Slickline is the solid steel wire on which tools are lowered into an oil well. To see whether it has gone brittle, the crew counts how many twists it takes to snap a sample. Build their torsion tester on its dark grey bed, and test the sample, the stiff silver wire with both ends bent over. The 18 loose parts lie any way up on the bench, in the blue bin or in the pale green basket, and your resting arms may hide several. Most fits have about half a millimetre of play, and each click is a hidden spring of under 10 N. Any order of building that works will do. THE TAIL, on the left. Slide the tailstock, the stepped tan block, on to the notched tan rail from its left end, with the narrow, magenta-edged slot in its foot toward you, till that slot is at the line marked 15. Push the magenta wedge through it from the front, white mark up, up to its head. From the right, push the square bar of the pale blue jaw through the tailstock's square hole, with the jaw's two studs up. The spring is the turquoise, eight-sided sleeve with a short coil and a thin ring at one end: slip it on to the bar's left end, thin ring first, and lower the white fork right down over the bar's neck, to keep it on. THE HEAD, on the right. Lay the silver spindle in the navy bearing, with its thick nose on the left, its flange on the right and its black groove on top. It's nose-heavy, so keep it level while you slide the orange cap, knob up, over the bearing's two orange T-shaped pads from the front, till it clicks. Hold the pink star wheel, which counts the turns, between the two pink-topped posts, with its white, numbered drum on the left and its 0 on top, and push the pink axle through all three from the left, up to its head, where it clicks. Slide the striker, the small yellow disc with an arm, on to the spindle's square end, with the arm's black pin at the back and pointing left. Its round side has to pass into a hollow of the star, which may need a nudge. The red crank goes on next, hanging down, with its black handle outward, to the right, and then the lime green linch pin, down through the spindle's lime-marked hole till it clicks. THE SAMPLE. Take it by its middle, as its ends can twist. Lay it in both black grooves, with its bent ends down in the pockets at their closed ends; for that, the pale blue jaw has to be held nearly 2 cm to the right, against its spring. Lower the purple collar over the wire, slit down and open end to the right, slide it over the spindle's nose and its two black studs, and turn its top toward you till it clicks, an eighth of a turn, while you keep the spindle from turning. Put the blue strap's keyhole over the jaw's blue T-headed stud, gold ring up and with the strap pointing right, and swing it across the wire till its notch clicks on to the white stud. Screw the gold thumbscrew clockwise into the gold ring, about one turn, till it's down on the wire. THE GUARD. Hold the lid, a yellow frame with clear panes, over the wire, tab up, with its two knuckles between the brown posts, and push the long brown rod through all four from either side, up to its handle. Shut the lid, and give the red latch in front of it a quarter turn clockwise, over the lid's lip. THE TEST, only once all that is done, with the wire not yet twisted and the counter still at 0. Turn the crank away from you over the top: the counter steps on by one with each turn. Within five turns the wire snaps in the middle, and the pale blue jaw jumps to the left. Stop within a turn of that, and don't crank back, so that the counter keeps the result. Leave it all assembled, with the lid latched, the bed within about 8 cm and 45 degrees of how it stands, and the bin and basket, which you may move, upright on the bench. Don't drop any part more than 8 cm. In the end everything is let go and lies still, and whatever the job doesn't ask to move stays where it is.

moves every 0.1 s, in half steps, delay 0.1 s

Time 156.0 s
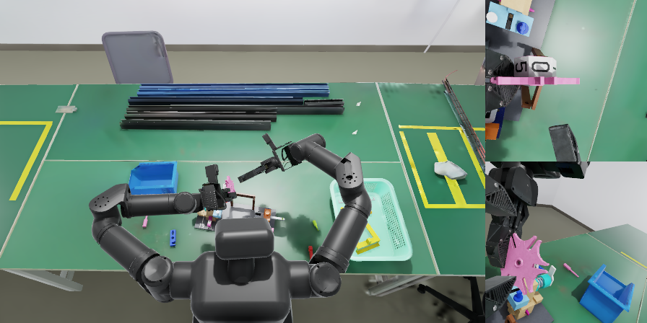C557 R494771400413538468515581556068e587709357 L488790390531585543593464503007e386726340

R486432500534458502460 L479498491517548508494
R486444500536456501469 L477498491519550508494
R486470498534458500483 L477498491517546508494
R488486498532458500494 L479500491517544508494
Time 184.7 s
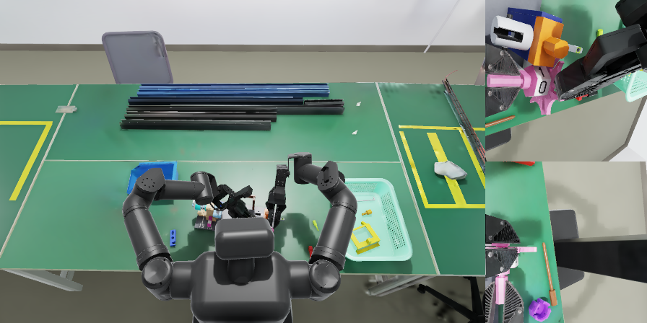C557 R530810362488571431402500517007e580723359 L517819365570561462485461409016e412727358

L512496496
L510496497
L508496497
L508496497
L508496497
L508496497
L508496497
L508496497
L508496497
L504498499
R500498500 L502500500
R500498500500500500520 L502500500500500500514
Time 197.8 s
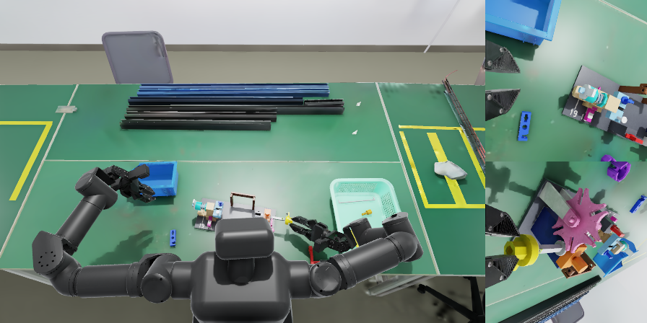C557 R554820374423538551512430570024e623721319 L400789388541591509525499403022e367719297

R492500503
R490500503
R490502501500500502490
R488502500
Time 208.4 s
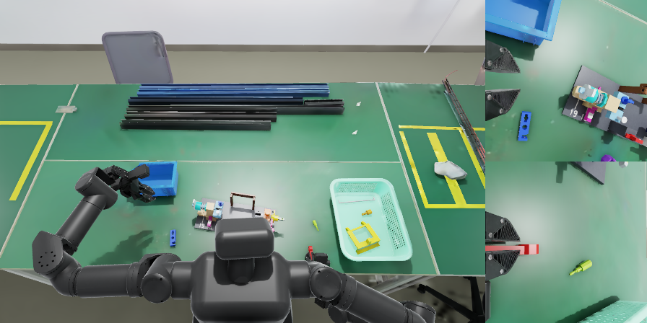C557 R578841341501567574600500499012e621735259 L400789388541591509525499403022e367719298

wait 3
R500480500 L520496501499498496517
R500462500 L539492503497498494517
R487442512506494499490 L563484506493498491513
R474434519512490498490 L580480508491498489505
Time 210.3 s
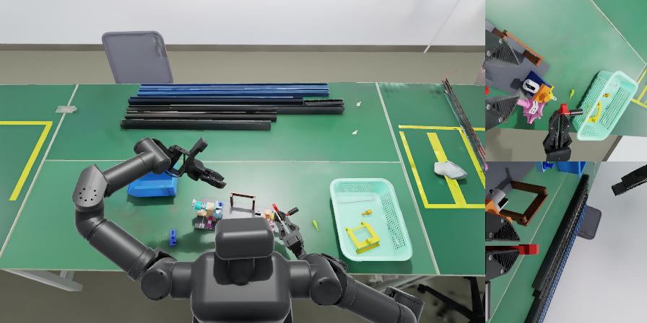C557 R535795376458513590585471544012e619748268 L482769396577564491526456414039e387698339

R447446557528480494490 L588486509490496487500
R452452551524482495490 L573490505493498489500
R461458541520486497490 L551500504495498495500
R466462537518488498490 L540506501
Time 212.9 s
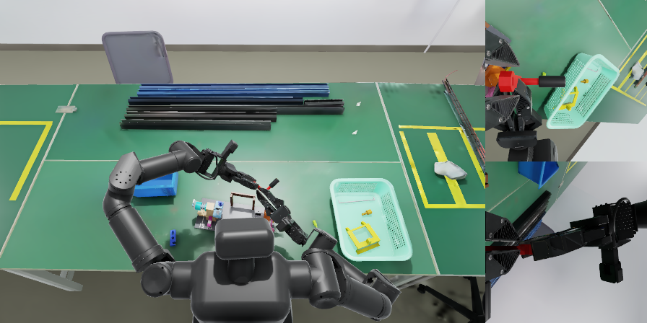C557 R517778394437490577571451551012e611764282 L514775396583554487522446419039e404703354

hold
hold
L500500502500500500461
L500500502500500500461
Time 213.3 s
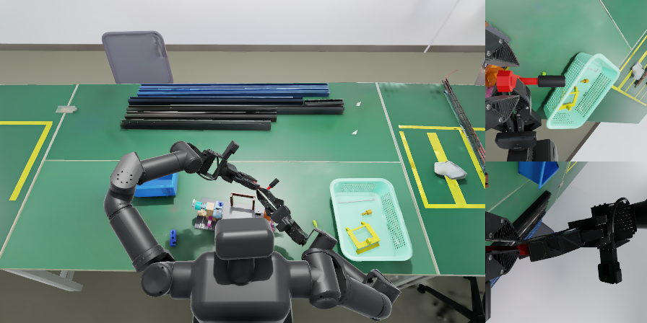C557 R517778394437490577571451551012e611764282 L515775396583554487522446419034e404704355

L500500500500500500471
L498500500500500500475
L500500502500500500475
L500500500500500500475
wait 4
R500500500500500500520
R500500500500500500520
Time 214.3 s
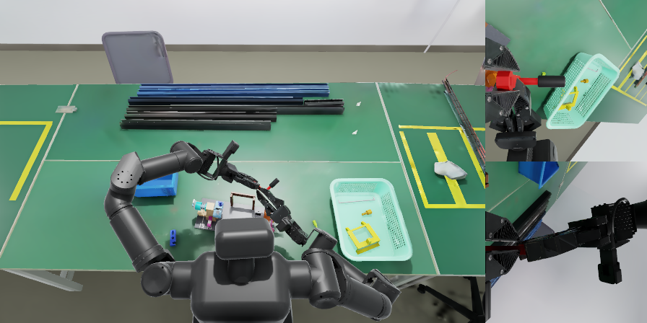C557 R517778394437490577571451551012e611764282 L515775396583554487522446419026e404704355

R500500500500500500517
R500500500500500500507
hold
hold
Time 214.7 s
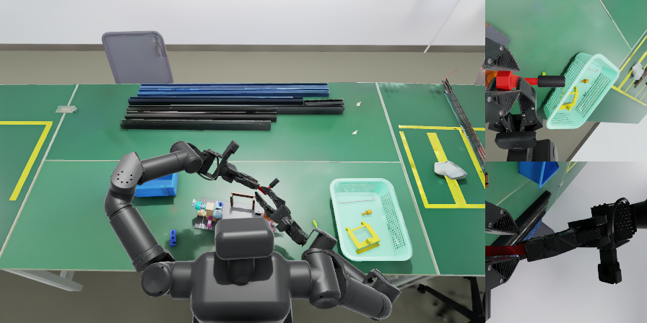C557 R517778394437490577571451551030e611764282 L515775396583554487522446419026e404704355

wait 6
R512502484
R524504471
R533510461498500496500 L498500500504502501490
R535512459497498494500 L498502500506502503490
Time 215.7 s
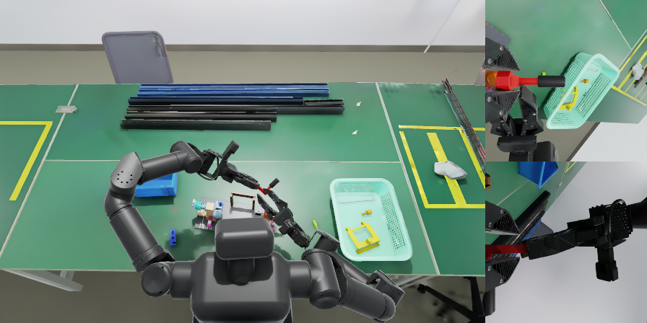C557 R520778390437489577570451551030e614760281 L514775396583554487522446418026e404704355

R533510461495496491500 L498502500513502504490
R532512466490494487500 L498506498517504506490
R518506480487490477500 L498508496523506507490
R507506491484486468500 L496510497530508510490
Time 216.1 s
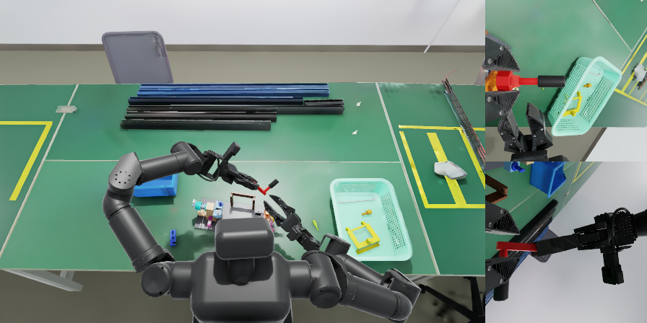C557 R526779384434498575565448556030e622747281 L514776396581558491522456413026e403702354

R496500501484484466500 L493510493532510512490
R491500507484482466500 L495508493534510512490
R489500509484484468500 L495508493534510512490
R489500509486484470500 L495508493532510510490
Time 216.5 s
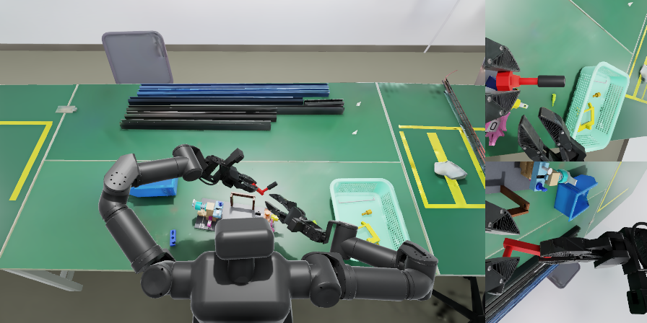C557 R526779385429522567547443568030e628724295 L513779395575566501519479404026e401700352

R489502505489486475500 L497508494530508510490
R495496509492490481500 L495510495530508510490
R497496504496496488500 L495510493530510510490
R499496504 L495512493532510512490
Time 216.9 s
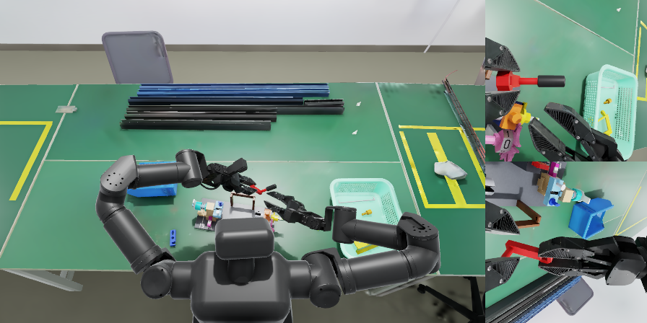C557 R524780386429539559532443576030e627706307 L512781395570570512514503401026e400698351

R499498504497498494500 L495510493534510512490
R499500506495494489500 L495512491534510514490
R495496511491490479500 L495512493532510512490
R492496515486486472500 L497512490530510512490
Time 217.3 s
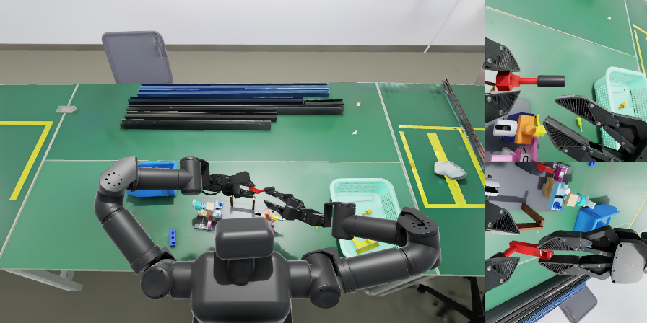C557 R524780386430546555526444579030e625701310 L510783394565571525507528404026e400696350

R488492518488486471500 L497510492526508511490
R490494519490488473500 L499508492521506507490
R490506515491490479500 L498506496515504506490
R488508516492490483500 L497506494511504505490
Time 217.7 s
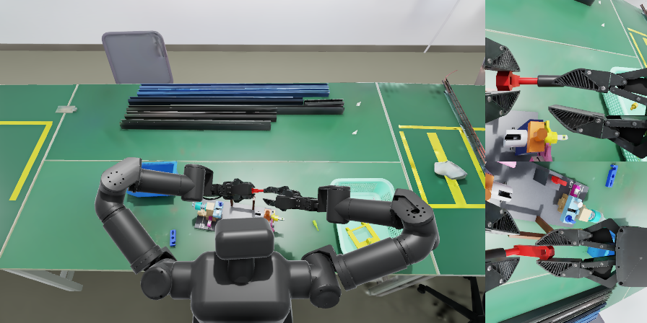C557 R522780389436563544508449586030e619689318 L510785394562570535501544410026e401695350

R486518514495494489500 L500502498506504501490
R482520516497498492500
R491518507
R496506502
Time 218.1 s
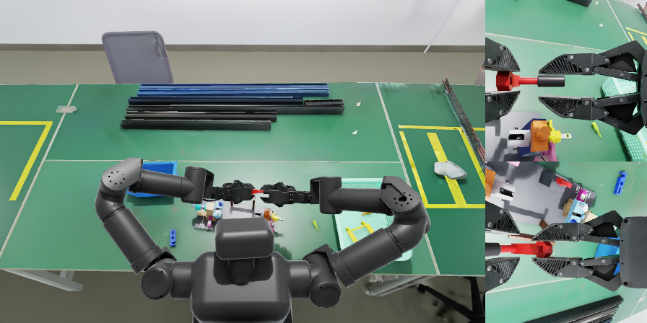C557 R519783392439569539502452588030e613685325 L510785393562570536499547412026e401695350

hold
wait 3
R489516509501502496500
R478528515501504492500
R479526509499502492500
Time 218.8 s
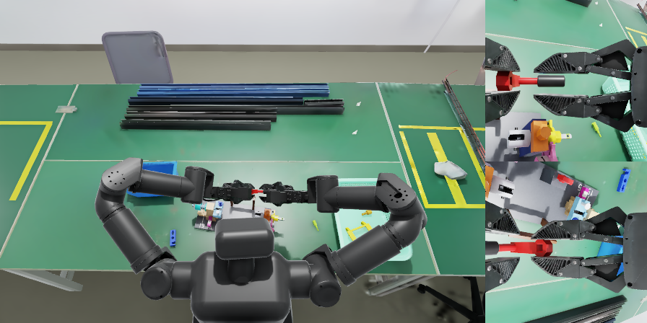C557 R518785393441570541502451587030e611684329 L510785393562570536499547412026e401695350

R483520506
R485518510
R487518510
R493512505
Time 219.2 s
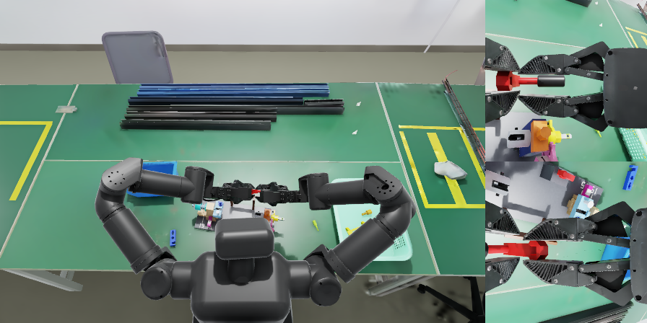C557 R514789395443572541501451587030e605684335 L510785393562570536499547412026e401695350

R492508503
R491508505
R491510505
R491512505
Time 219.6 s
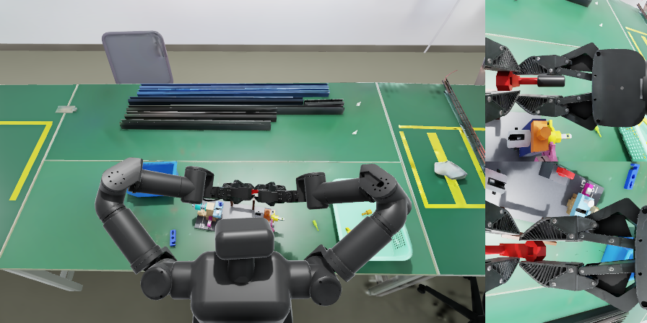C557 R513791396443572541501451587030e603685338 L510785393562570536499547412026e401695350

R491512505
R493506505
hold
hold
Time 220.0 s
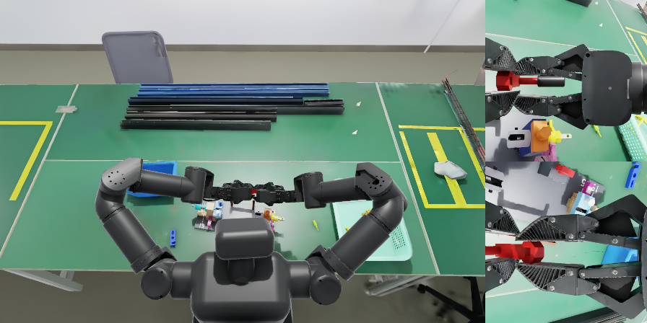C557 R511792397443572540501451587030e602686340 L510785393562570536499547412026e401695350

R500500500500500502470
R500500500500500502470
R502500500500500500479
R502500500500500500483
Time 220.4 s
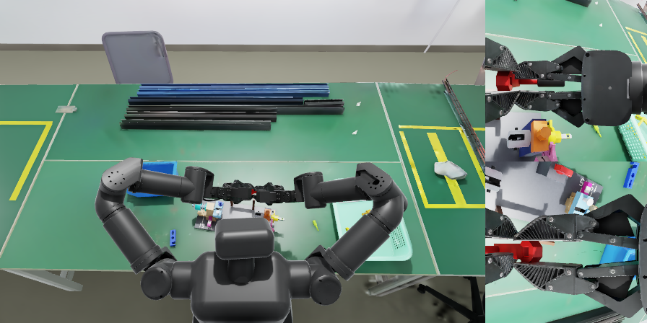C557 R511792397443571540501451587017e602687340 L510785393562570536499547412026e401695350

R502500500500500500483
R502500500500500500483
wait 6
L500500500500500500520
L500500500500500500520
L500500500500500500518
R496498501 L500500500500500500508
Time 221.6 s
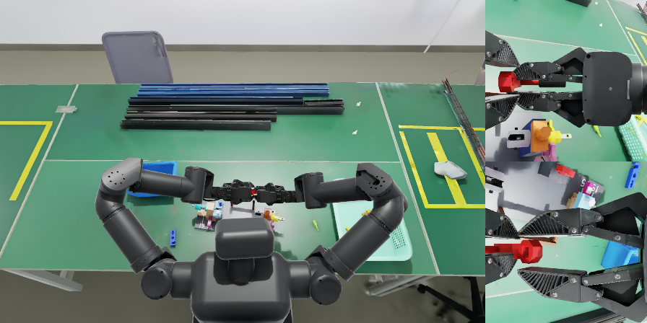C557 R512793397443572540501452588018e602687340 L510785393562570536499547412040e401695350

R496498501
R496498501
hold
hold
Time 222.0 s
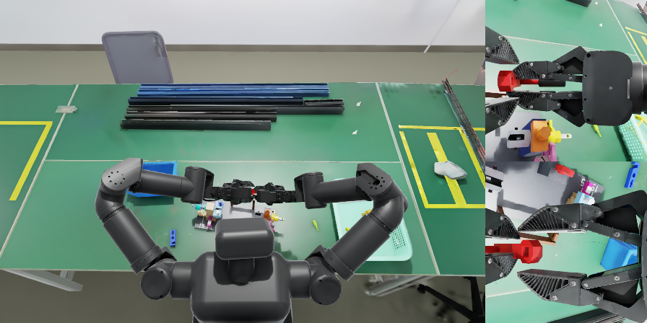C557 R511792397443571540501451587018e602687340 L510785393562570536499547412044e400695350

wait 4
L489488493
L478474487
R500488500 L469468480496500501500
R500476500 L466472474494500501500
R508464497498500502490 L466480472488500502500
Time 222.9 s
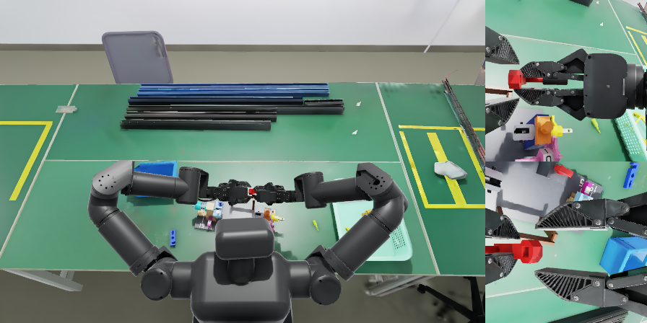C557 R511791397443571540501452588018e603686339 L505781390562571535499545411044e396693346

R515460494497502504490 L470488468484500500500
R542462481489504511490 L474510467474500501500
R564464466482502518490 L477532461464500503500
R584476461479504523490 L484538468464498503500
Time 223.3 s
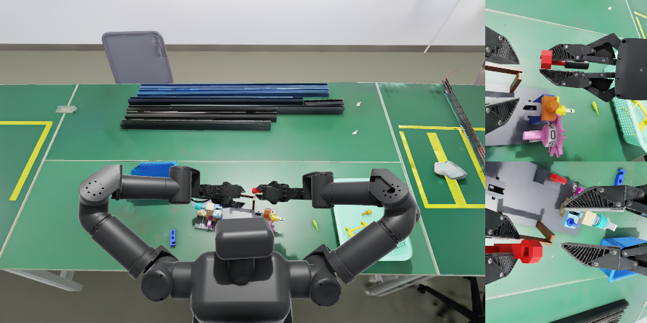C557 R516785393439571535504458591018e610686329 L499781383561576522498530405044e391692341

R588486461477506527490 L488542469466498502500
R584494465477508525490 L491536475472500502500
R577494468479508523490 L491530479476500501500
R573494470483506522490e520522433 L494524485482500502500
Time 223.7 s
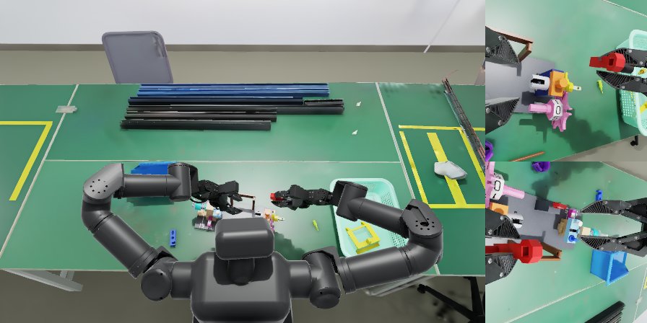C557 R533783383428565525511476596018e625697309 L496789377560580505498507400044e392694342

R577498470483504522490e507494459 L496520486486500502500
R582532465478504521490 L499510492492500501500
R588570461477506521490 L500504498
R559610470482506514490
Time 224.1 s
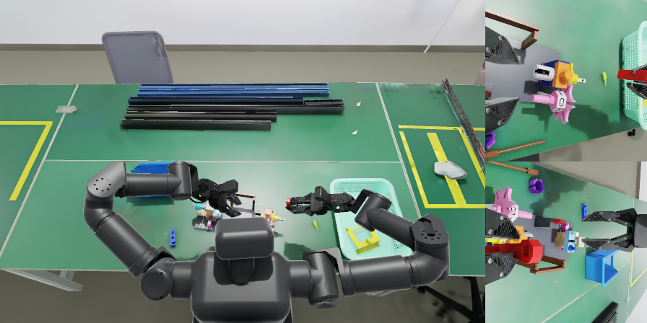C557 R548786376418555518516492598018e627702300 L495791375559580499499499400044e393695344

R532634482489504507490
R505626493495502505490
R500618502
R495592505
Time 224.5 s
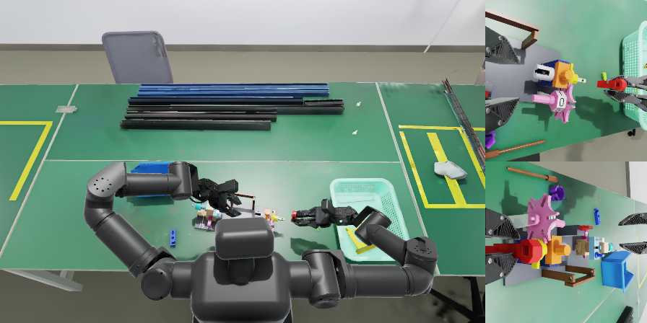C557 R554811372416553515517499599018e628726296 L495792375559581498499499400044e393695344

R493574509
R491558507
R487546506
R481532507
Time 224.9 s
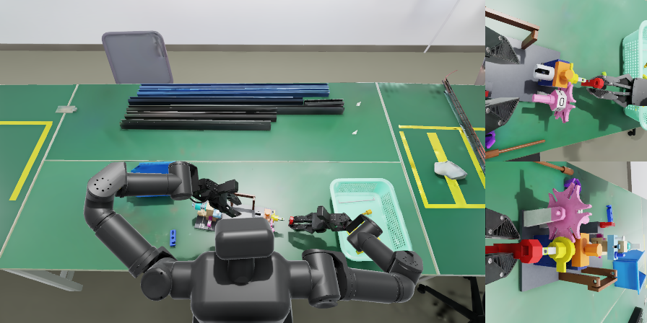C557 R553826373416552515518500598018e624744294 L495792375559581498499499400044e393695344

R476522505
R484510504
R494502503
hold
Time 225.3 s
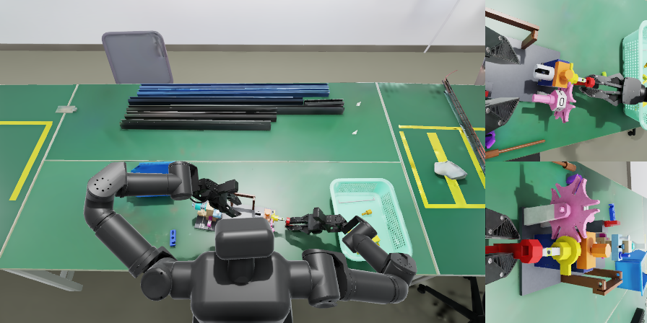C557 R550830373416552516518500598018e621749294 L495792375559581498499499400044e393695344

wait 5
R496502501
R490502503500500498490
R490500503
R492496503
R494498501
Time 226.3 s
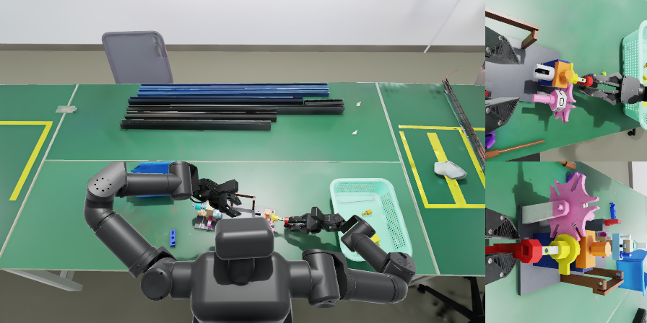C557 R549830374416553515518500598018e621749294 L495792375559581498499499400044e393695344

R490498501
R488498502
R490498501
R490498501
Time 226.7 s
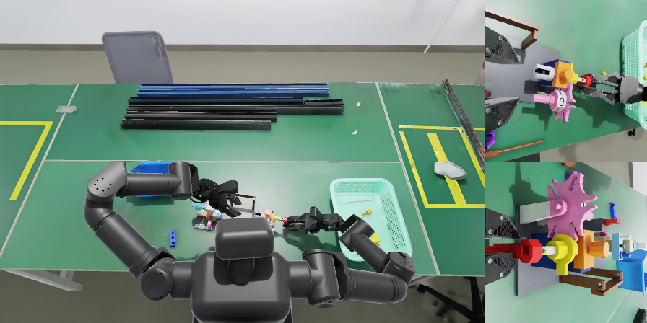C557 R547830374417553515518500598018e621749294 L495792375559581498499499400044e393695344

R492498501
R488498502
R484500502502500502490
R486498502
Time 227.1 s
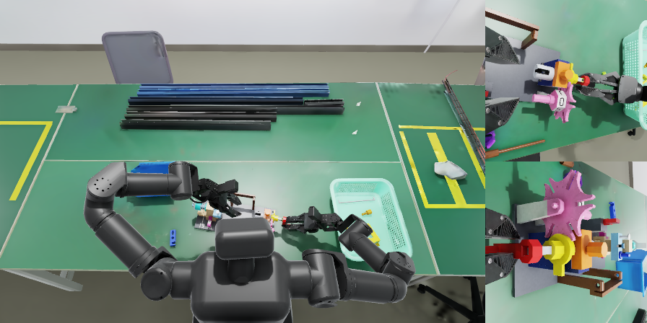C557 R546830375417553516518499598018e621750295 L495792375559581498499499400044e393695344

R488498502
R486498502
R484498502
R484498502
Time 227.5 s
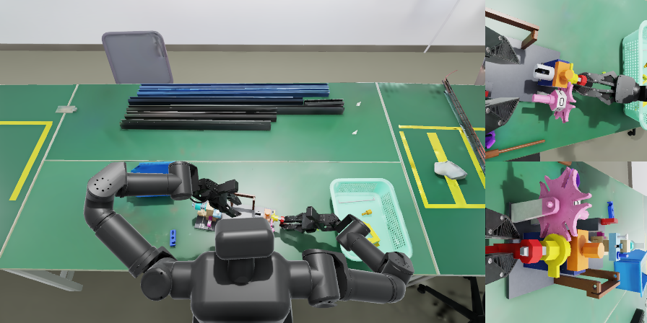C557 R543830375416552516518499598018e620751295 L495792375559581498499499400044e393695344

R486500502
R488500502
R490498501
R490498501
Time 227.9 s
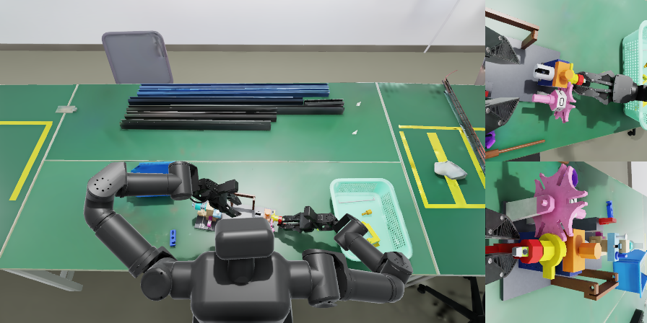C557 R541830375416552516518499598018e620752295 L495792375559581498499499400044e393695344

R494498501
hold
R496498501
R496498501
R496498501
R496498499
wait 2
R498500500
R500500500
R500500500500500500520
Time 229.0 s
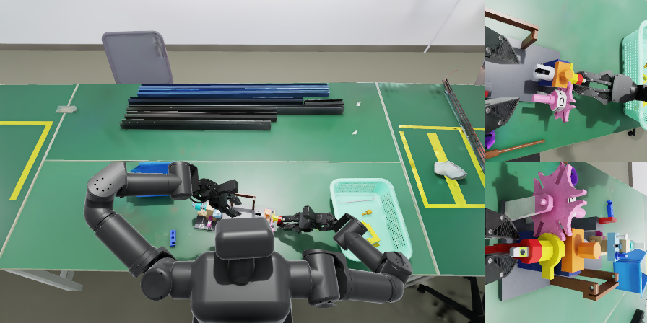C557 R540830376416552516518499598018e620752295 L495792375559581498499499400044e393695344

R500500500500500500520
R500500500500500500518
R502502500500500500507
hold
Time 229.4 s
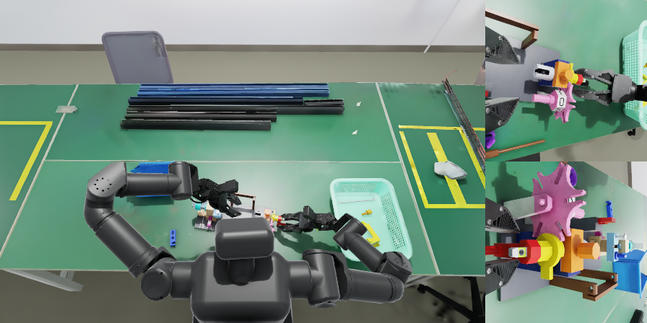C557 R540830376416552516518499598035e620752295 L495792375559581498499499400044e393695344

hold
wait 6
R518490498 L482500502
R533480494 L462500505500496502500
R561470490498504496500 L433498511501492504500
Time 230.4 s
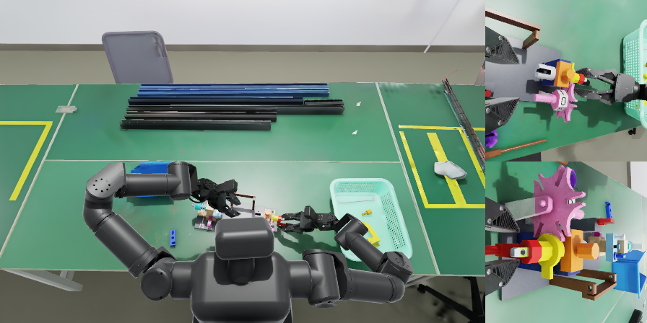C557 R542828375416552516518499598036e621750295 L493792375559581498499499400044e391696342

R575464486495506495500 L417496511499494506500
R578474492488516485496 L391494516499490506500
R570488495481526476500 L372494521501488508500
R554498493476528473500 L362494522501486508500
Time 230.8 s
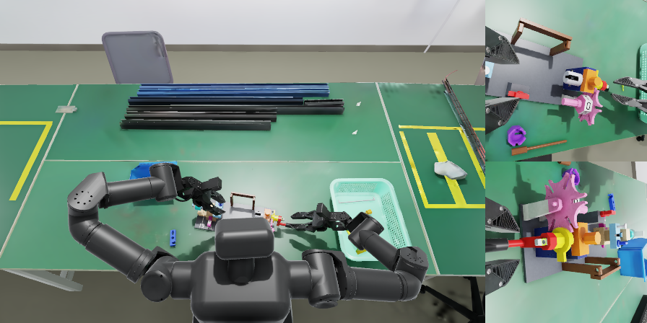C557 R557823375422558521528503596035e626735295 L474791377555583501504498400044e381697331

R541506493476528473500 L364492522499488506500
R534508496476528473500 L362492524499486506500
R534506500476528473500 L362494528501486508500
R533502506478528473500 L364494526501486508500
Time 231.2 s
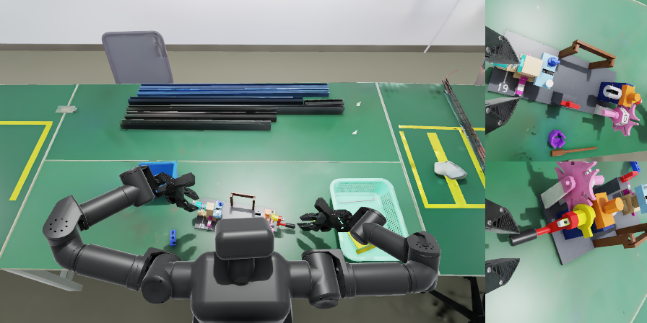C557 R566825375440576525550511586033e629718298 L446791381550587504511498401044e371705313

R534500510480530472500 L362492524501486506500
R528496511483528476500 L372492523501486506500
R522496511483524480500 L384494523501488504500
R518496514486522482500 L408494518502490504500
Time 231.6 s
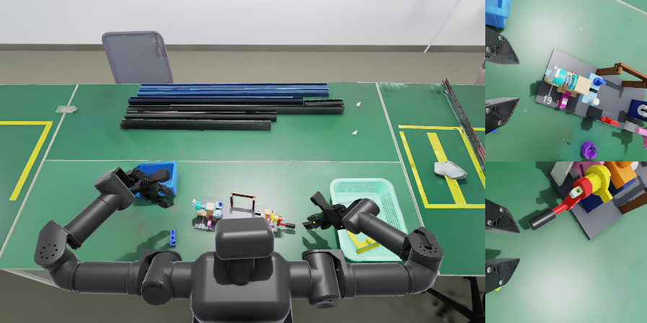C557 R575827375462590522569512571033e629720299 L419790385544590507519498402044e367716301

R512494519490520485500 L421496516502490504500
R510492519492518487493 L445494511
R514494516490518487493 L455496510500496502500
R516496512490518487500 L467498506
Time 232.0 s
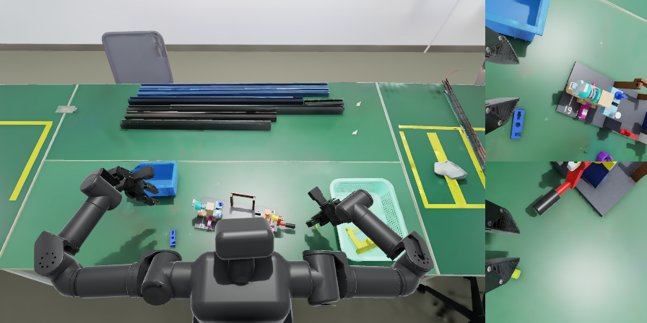C557 R579827376477596517580509559030e626735301 L404789387541591509524499403044e367720297

R516498512490518485504 L474500505
R520500512488520485505 L486500502
R518500516486522486500e473518560 L494500501
R518504514488520485500e485492556
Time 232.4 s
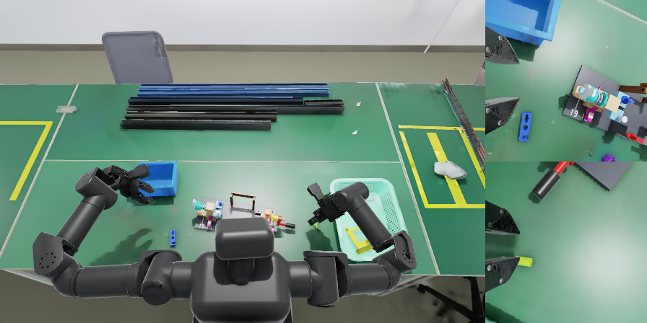C557 R583828376490599510588504547030e620746308 L400789388541591510524499403044e367720297

R526508513490516483500
R515516508493512491500
R507524505493508495500
R504516501e500488512
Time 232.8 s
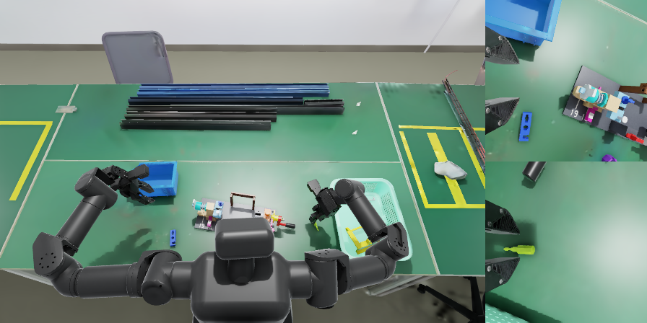C557 R588831378500600504593499536031e617746317 L400789388541591510524499403044e367720297

R498506500e505484505
R506496501
hold
hold
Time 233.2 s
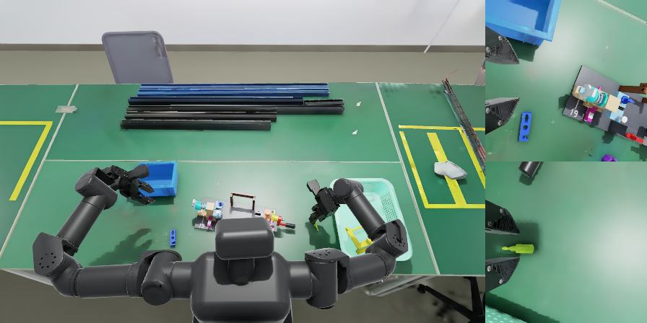C557 R587832378500600503593499536031e617745318 L400789388541591510524499403044e367720297

R498512502
R498524502
R496532499
R498532498e504488501
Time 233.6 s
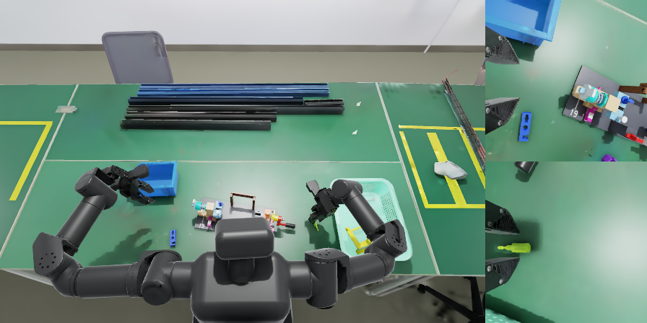C557 R587835379501600503593498536031e616746318 L400789388541591510524499403044e367720297

R498528498e507482505
R508518499
R502508500
R500508498
